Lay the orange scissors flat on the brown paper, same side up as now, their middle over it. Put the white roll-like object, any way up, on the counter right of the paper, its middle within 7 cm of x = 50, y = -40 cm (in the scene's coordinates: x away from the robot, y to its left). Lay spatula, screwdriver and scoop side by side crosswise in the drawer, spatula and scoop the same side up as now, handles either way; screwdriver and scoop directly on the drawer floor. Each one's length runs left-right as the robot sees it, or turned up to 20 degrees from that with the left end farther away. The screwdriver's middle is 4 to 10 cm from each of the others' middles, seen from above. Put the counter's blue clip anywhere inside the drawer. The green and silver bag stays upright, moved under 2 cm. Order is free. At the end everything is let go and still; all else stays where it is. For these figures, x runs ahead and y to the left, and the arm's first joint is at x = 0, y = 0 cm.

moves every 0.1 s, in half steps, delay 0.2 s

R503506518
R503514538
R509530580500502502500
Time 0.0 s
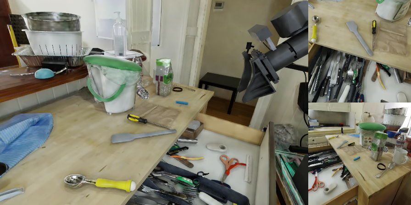C527 R564555373429568519525499597074

R512548610
R513568628502496500500
R511584628500492496500
R507592622498488496500
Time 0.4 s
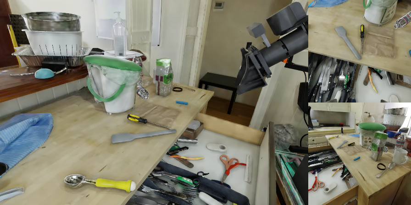C527 R566554388428564524531499595074

R505590622498486496500
R505584622498486500487
R505580624498486500487
R501568628500488504483
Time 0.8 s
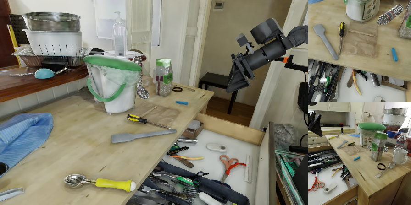C527 R569565411429565526534499594069

R497552634504488506493
R495550634506490508481
R495556632504490506495
R476568609500492502488
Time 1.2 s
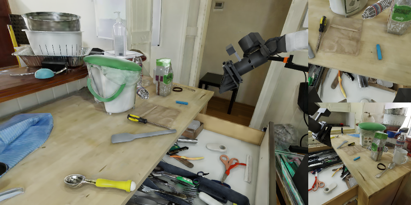C527 R572575433429565525533500594042

R455578586498492498500
R436580550496492494500
R427580529494492492500
R436566508496494492500
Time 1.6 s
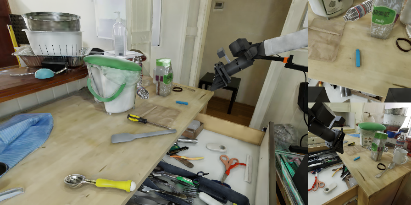C527 R569582453428564527533499594030

R454558502496498492500
R482548503496502492500
R498540508496504492500
R504538508494506492500
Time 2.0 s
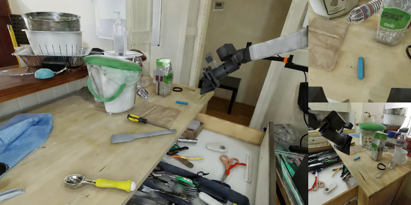C527 R559588454426564522528499596032

R506538506494506492500
R506542502494506492500
R508546500492506492500
R508542500492504492500
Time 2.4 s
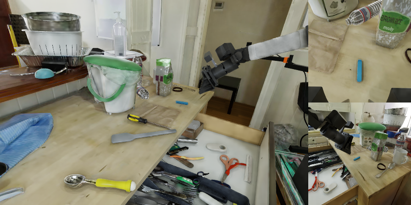C527 R558587455426563523528498596032

R506530498494504494500
R504514498
hold
R502496498
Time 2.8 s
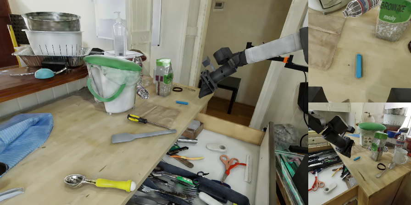C527 R559593455429567523530500595032

R502496496
R500498496
R500496496
R502498496
R502498496
R502498498
R502498498
hold
R486500501
R472504505
R439510514500496500500
R407522522
R399536518496494498500
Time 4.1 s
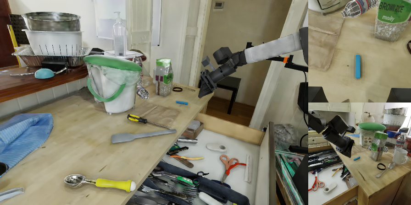C527 R557592456429566524531499595032

R410546507494496496500
R440556500492498494500
R464560503492502494500
R484560503492504494500
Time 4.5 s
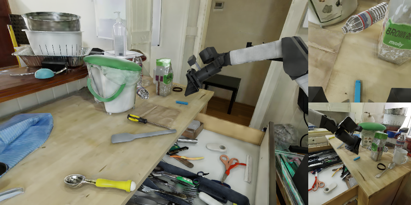C527 R541594461426564522527497596032

R492556502494502494500
R494544500496502496500
R492534500
R490528502
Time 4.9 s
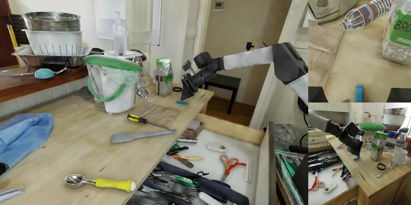C527 R538600461428566521528499596032

R490528502
R490528500
R490526500
R490524502
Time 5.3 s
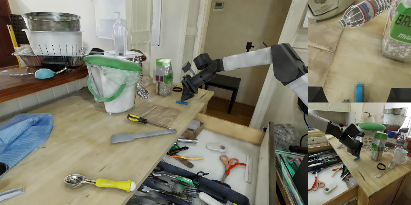C527 R538602461428567521528500596032

R488524500
R490524500
R490522500
R492512500
R496504502
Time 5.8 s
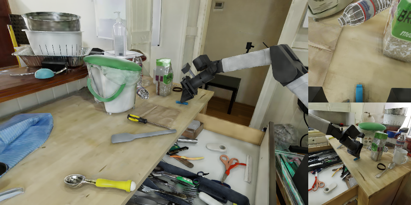C527 R538604461429567521528500596032

R498496504
R500494504
R500496502
hold
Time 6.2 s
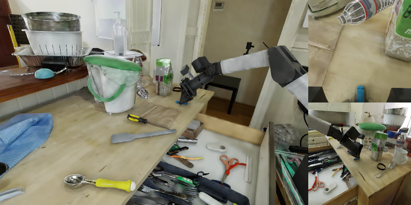C527 R537605461428567521528500596032

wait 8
R500498500500500500468
R500498502500500500468
R504478500500500500482
R510458498500500500491
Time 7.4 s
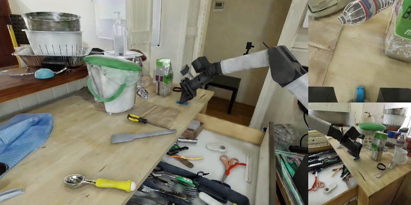C527 R537605461428566521528500596014

R520412491500500498491
R529368485498500498491
R553350474500510500491
R577342471504520502491
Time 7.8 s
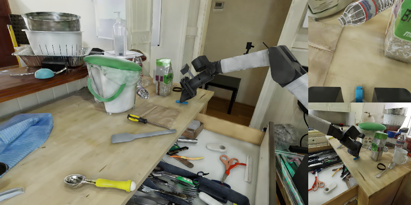C527 R537603461429567520528501596009

R619386461504540502491
R649444458500558502491
R659504464500570502491
R651526478502576504491
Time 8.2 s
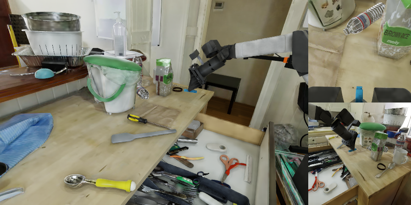C527 R548585454431567527537500593009

R632532495508580506491
R618528504514580509491
R603536516518582511491
R595554520520582511491
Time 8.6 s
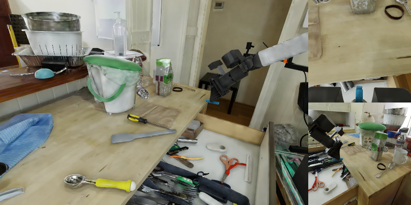C527 R573596445449574545567502574009

R585576529518584511491
R581592529518584509491
R577612533516586509491
R583632525512586508491
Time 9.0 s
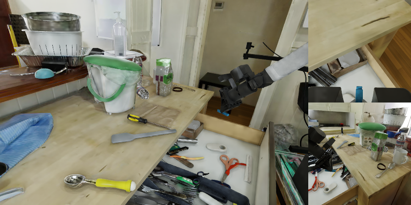C527 R588609444470571563590499544009

R583632515510576506491
R578620511512568506491
R562590508514548507491
R548570504514530507491
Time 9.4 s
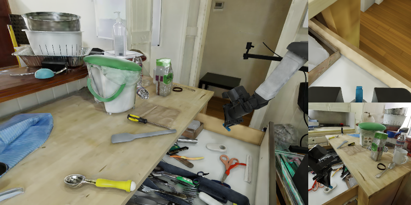C527 R599632445497571570600497507009

R532542503512516508491
R520526505510510508491
R512508508510506506491
R510500504506504504491
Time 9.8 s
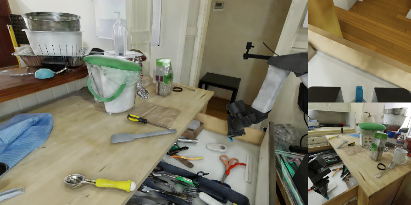C527 R605646444507569572600497492009

R512500500
R514502493
R516504493
R516504491
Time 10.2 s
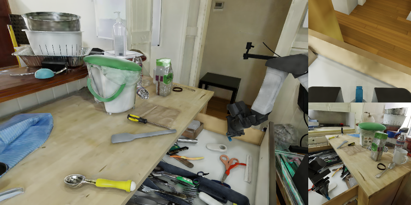C527 R605646446506567574600500491009

R514504493
R510502494
hold
hold
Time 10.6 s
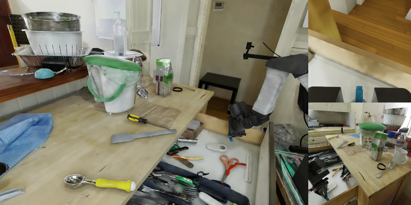C527 R607646445507567574600500490009

hold
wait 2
R496518502
R496536504
R496542504
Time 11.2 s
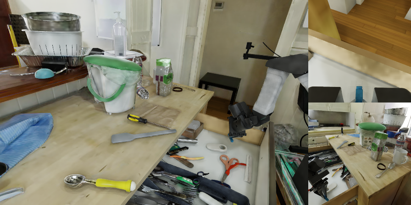C527 R607646445508567574600500490009

R494536506
R489514516
R483502525508500506491
R483496523508500506515
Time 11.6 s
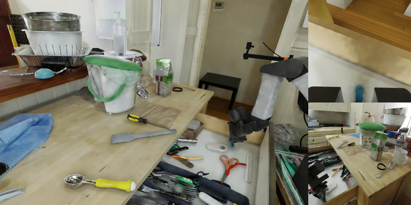C527 R609653442509569572599497490009

R487498519506500504515
R489500514504500502514
R490500512
R490502510
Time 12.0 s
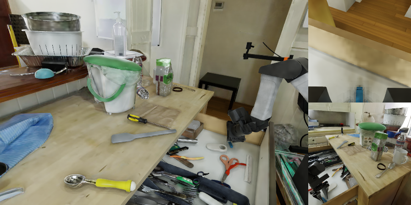C527 R608653444508567574599499490025

R490500508
R492500506
R496500502
R498482496
